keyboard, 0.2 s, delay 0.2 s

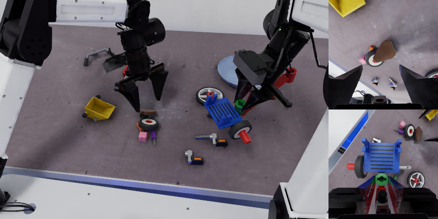R 171 413 485, -38 93 0, -39 -16 91, 24. L -48 481 576, 18 93 -32, 63 14 76, 79. Camera 550, -1 66 75, 100 1 0

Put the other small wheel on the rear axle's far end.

R> d1 x14 L> d1 f1 s5 i4 e7 j1
